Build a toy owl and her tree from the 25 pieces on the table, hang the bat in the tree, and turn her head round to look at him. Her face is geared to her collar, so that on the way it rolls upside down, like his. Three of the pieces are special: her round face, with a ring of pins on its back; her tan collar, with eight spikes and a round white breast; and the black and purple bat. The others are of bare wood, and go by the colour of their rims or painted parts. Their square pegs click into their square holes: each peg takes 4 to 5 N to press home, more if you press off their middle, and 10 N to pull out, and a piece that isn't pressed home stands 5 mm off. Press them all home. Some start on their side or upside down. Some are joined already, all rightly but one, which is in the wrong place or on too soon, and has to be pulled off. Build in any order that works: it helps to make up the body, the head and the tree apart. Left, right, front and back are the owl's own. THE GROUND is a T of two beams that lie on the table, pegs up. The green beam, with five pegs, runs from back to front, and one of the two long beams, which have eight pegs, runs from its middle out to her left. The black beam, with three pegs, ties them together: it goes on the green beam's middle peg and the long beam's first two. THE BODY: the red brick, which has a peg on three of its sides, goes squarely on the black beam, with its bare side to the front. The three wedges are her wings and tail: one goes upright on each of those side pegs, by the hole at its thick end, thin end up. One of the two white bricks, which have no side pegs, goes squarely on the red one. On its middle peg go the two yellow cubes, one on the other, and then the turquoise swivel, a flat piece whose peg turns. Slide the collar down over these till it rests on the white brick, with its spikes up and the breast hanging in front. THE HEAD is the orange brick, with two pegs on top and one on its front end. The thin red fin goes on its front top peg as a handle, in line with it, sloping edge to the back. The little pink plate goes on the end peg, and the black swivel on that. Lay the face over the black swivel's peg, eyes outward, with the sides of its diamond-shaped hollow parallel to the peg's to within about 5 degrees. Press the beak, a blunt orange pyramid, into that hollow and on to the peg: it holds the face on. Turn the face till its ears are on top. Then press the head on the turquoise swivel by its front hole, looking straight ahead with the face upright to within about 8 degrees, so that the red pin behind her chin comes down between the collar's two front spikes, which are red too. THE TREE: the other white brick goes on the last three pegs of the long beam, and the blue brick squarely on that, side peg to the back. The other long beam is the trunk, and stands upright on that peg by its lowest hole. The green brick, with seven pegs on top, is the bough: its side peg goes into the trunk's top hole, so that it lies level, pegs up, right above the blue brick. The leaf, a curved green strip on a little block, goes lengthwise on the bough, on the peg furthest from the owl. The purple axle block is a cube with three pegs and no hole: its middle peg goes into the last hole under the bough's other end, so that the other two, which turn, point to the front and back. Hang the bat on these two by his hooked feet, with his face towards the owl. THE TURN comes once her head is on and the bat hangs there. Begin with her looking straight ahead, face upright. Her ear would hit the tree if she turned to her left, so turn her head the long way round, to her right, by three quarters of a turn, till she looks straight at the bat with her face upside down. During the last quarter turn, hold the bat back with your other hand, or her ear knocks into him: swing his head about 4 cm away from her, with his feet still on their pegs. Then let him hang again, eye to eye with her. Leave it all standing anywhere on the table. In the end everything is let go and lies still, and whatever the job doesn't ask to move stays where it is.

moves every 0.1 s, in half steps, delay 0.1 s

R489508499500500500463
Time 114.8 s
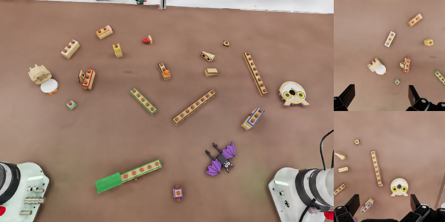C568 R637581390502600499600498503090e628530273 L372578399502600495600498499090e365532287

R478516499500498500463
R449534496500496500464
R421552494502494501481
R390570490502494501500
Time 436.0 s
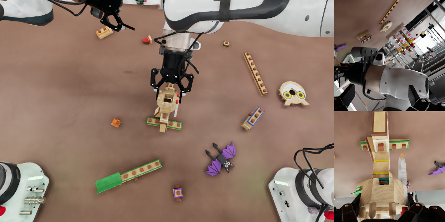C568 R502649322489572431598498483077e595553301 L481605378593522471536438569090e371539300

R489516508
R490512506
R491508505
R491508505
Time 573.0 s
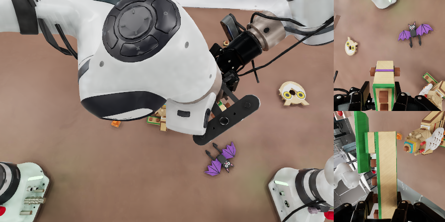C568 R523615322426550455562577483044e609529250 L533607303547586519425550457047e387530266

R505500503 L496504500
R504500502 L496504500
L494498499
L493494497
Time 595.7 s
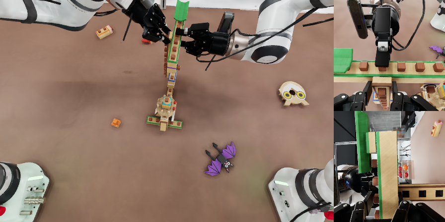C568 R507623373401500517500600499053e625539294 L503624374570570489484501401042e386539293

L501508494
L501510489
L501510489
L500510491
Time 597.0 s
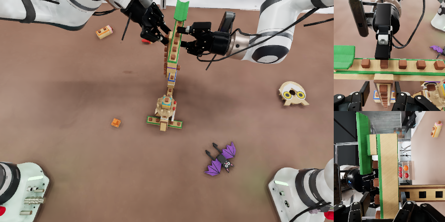C568 R509623374402499517499600499058e626539294 L501625375570570489484500401047e385538293

R582518495498498486500 L455438512488488501500
R591528503495498473500 L456436519479476501500
R600546527489498457500 L466446535465456503500
R606562548484498444500 L473454547452442504500
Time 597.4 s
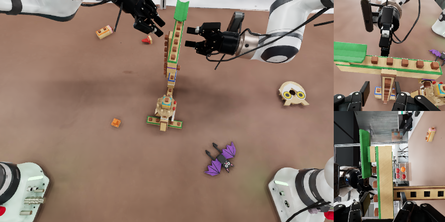C568 R519626376402504518504600499058e628538293 L496618378571570490492493401047e383537291

R609572569483500432495 L482470558441430503507
R609574587483502428495 L487482565435424502507
R608576595483504428495 L491500571431422501506
R602580597483504428500 L496516578430420498500
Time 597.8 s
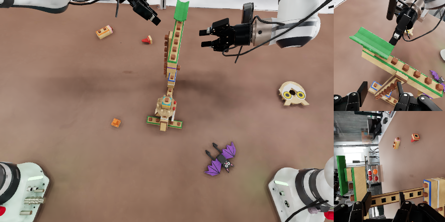C568 R535638386408537515536593491053e628537291 L492614385572569495528465411053e382537292

R599586600482504430500 L499532581431418496500
R596592605482506430500 L502542585429416495500
R596598610484506431500 L501548582430416494500
R597602612484508431500 L499548581429416491500
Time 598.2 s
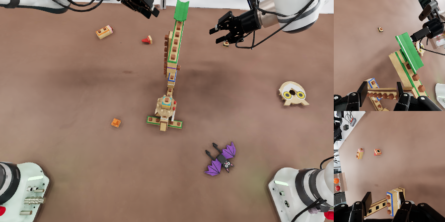C568 R551648399430570511568571484052e626540295 L489619395572569501559438448053e383540296

R599602613486508431500 L496550580430416489500
R601602614486508431500 L492554578430414489500
R600600611484508431500 L488558576430414489500
R605598611484508431500 L487562574430414489500
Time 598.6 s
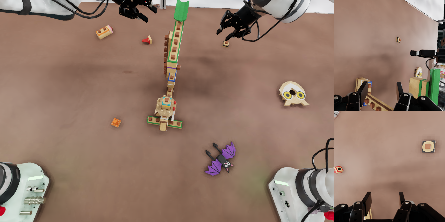C568 R566662414459591508588541478052e621549306 L486629405573568507568427504053e385544302

R595594602486506436500 L484568572431416487500
R586592594487506443500 L482572571433416486500
R567582574490506455500 L478578569434414485500
R552572558494504466500 L477584569434414485500
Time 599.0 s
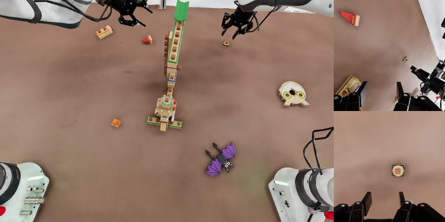C568 R579675426488599502596512475052e613562316 L481640413572568513551436557053e387549307

R535552539498504477500 L475592563435414483500
R526534524499504484500 L473596562435414483500
R523516513499504488500 L471608562436414481500
R522506506498504490500 L469618561438414482500
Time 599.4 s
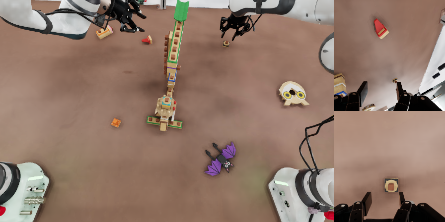C568 R581683431496600501597504474052e610572322 L475655420569569520512461591053e389555312

R522502504498504490500 L474624556444422483500
R522502501498502490500 L480626552450430483500
R522502501498502490500 L491606547464446487500
R522504501498502490500 L502586543476460491500
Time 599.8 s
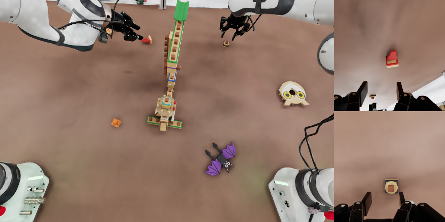C568 R582684432496600501596504474052e610573322 L470674425566571525473492596053e392564319

R520504500498502490500 L509554537489476495500
R520504500498502490500 L514530531497486496500
R516502503499504493500 L515510525503494499500
R510502502 L514500522
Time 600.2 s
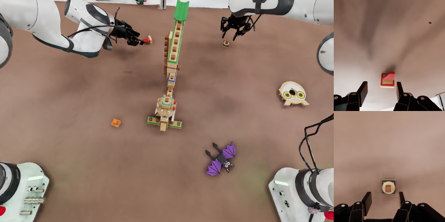C568 R583684432498600500596502474052e610573322 L469684428565571526461502592053e394571323

R505502503 L511496519
L508494517
L507496514
L507498514
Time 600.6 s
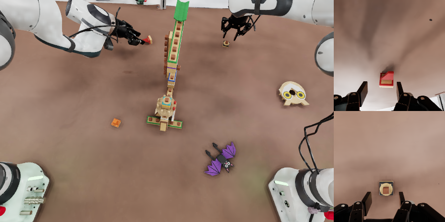C568 R584684432500600500596500473052e609574322 L470684429565571527461502592053e394572323

L507498514
L506498511
L505500509
L503502504
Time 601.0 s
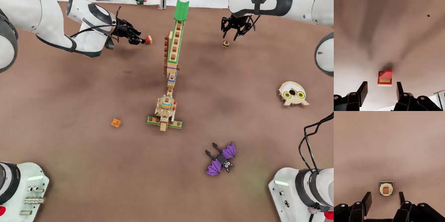C568 R584684432500600500596500472052e609574322 L471684430565571528460500592053e395573323

hold
hold
hold
hold
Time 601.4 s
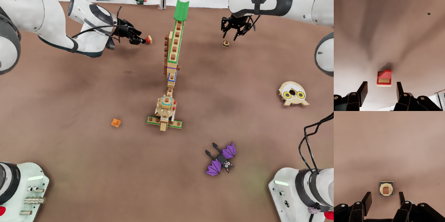C568 R584684432500600500596500472052e609574322 L471685431564571528460500592053e396573323

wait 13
L512508503
L523516507
L532528511
L539536516
L539542521
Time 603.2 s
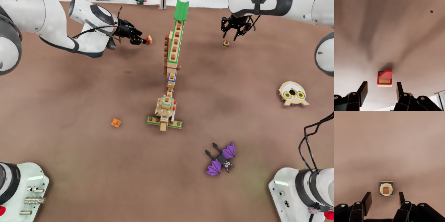C568 R584684432500600500596500472052e609574322 L473685431565571528460500592053e396575323

L538544522
L532538522
L528532520
L520524518
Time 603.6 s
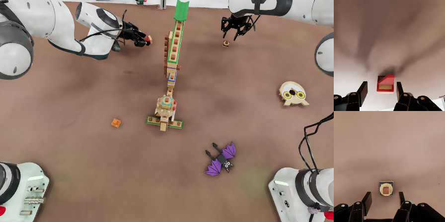C568 R584684432500600500596500472052e609574322 L477690432566570528461500592053e399580325

L515518516
L510514511
L506512510
L506512507
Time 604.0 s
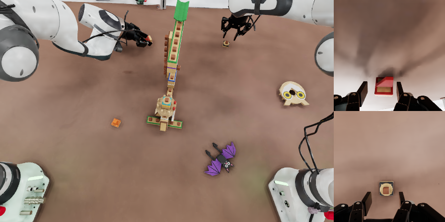C568 R584684432500600500596500472052e609574322 L479691433566569528461500592053e399583325

L504512506
L504512506
L502512505
L500510504
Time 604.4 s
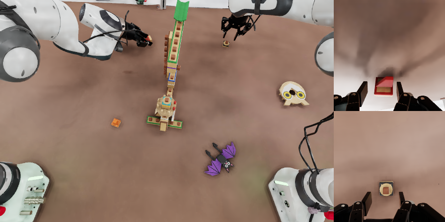C568 R584684432500600500596500472052e609574322 L479692434566570528460500592053e400584325

L498506504
L497502501
L497500501
L498498499500500500460
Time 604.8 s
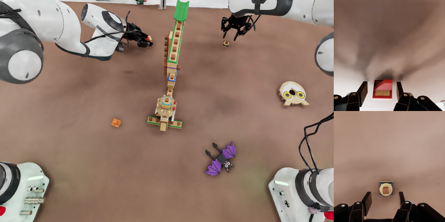C568 R584684432500600500596500472052e609574322 L479693434565571528460500592053e401585325

L498498499501500498460
L499498497501500498460
L499498497501500498466
L499498497501500498469
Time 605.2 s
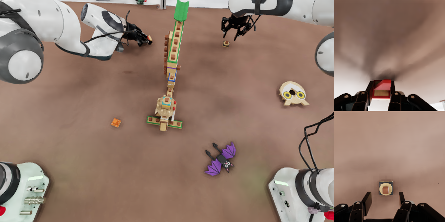C568 R584684432500600500596500472052e609574322 L479693434564571529460499592031e401585325

L499498497501500498469
L499498497501500498469
L500498496
L502498496
L500498496
hold
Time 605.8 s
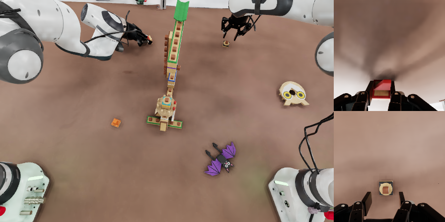C568 R584684432500600500596500472052e609574322 L479693435564571529460499591031e401585325

hold
hold
hold
hold
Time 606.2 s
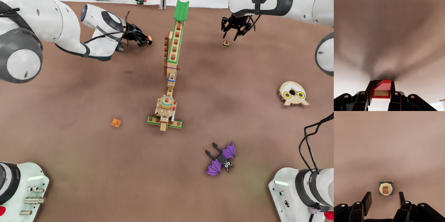C568 R584684432500600500596500472052e609574322 L479693434565570529460499592031e400585325

hold
L499494497
L499490497
L499478497
L499466497
L495452497498502504490
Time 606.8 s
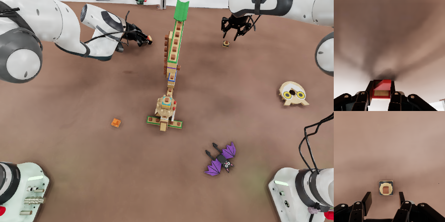C568 R584684432500600500596500472052e609574322 L479692434565570529460499592031e400584325

L486442496497502505490
L459440494498502519490
L434444491494502531490
L396448486492504549490
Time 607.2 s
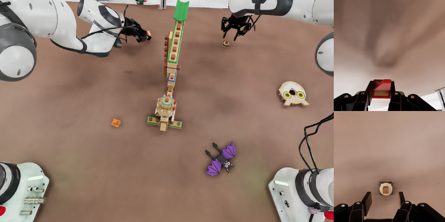C568 R584684432500600500596500472052e609574322 L477685436563571531460496592031e400579323

L370450481491504562490
L347452479489506570490
L334452477489506575490
L329456477488506576490
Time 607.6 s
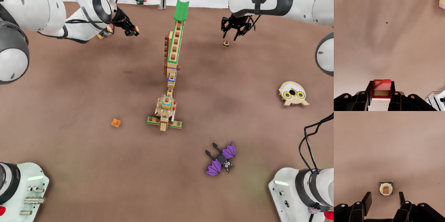C568 R584684432500600500596500472052e609574322 L460678436542586527466487593031e402570317

L328458481488504578490
L330468482488504578490
L331476487487506580490
L332492491485506579490
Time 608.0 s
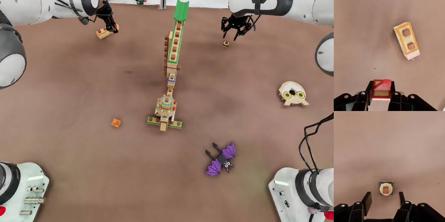C568 R584684432500600500596500472052e609574322 L434673433510597520478483596031e405564312

L331504498485506579490
L330516508486506582490
L330524517487506584490
L334526524486506586490
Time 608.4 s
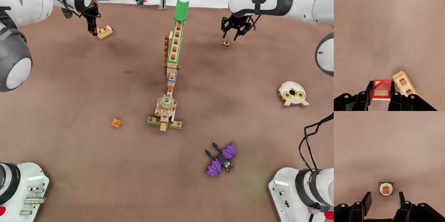C568 R584684432500600500596500472052e609574322 L409675429478597509489488599031e407567312

L337522527484506585490
L355522531488506578490
L371524534488506572490
L403528536495506557490
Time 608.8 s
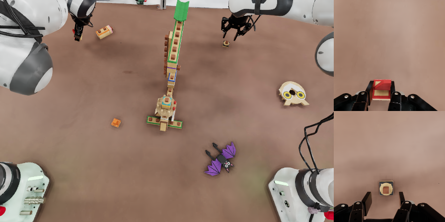C568 R584684432500600500596500472052e609574322 L386683427448586499496499600031e410578317

L429532537498506546490
L459526536503506535490
L478518534507504528490
L489502532509502524490
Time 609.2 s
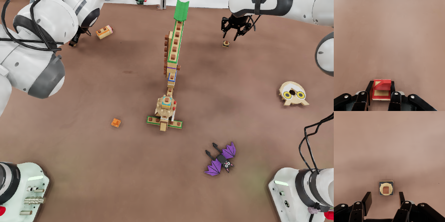C568 R584684432500600500596500472052e609574322 L377693427437578495498504600031e410589321

L500500500500500500490
hold
hold
hold
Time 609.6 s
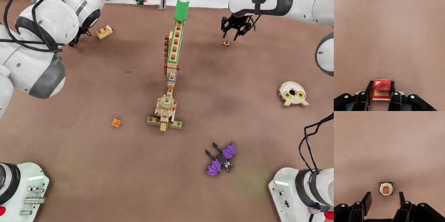C568 R584684432500600500596500472052e609574322 L376693427437578495498505600031e410590321

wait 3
L501496498506500510490
L503494499512500517490
L503494499512500517515
L503494499510500516515
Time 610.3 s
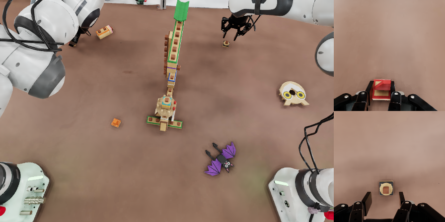C568 R584684432500600500596500472052e609574322 L376693427437578495498505600031e410590321

L503494499510500516515
L501490503510498516508
L499484511511498514500
L498482514511500514500
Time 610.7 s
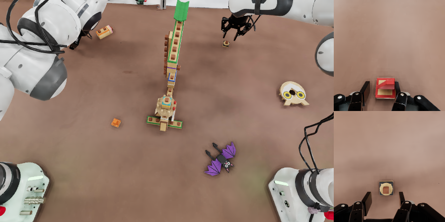C568 R584684432500600500596500472052e609574322 L377694425436577495498505600046e411590320

L497482516511500514500
L495482515509500513500
L495482515507502512500
L494486513505502509500
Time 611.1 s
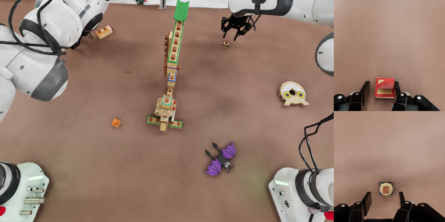C568 R584684432500600500596500472052e609574322 L377693426434575496497502600046e412590320

L496492509
L499494506
L504492506
L515482505
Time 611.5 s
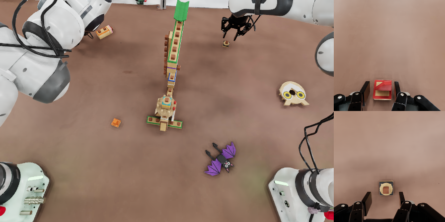C568 R584684432500600500596500472052e609574322 L377692427432573498498501600046e413591319

L524472505
L533460500
L539450496
L538448494490506493500
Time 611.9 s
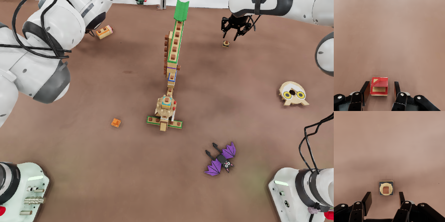C568 R584684432500600500596500472052e609574322 L379689429431573500499499600046e413591319

L533450491484512488500
L519456489469528477500
L507464486457542469500
L499474479451556459500
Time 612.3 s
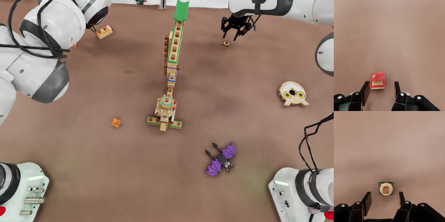C568 R584684432500600500596500472052e609574322 L384683430433574502508505600046e413588318

L495482478448564451500
L495486473449570449500
L498484471450576447500
L503482470457580446500
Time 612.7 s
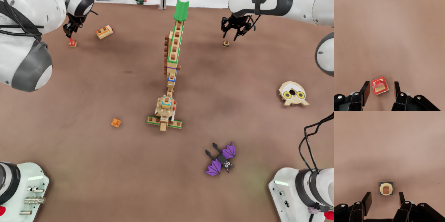C568 R584684432500600500596500472052e609574322 L380681431446584501539524589046e406578320

L507482472461582446500
L509480471466584446508
L513478473470586446508
L516478476476586447506
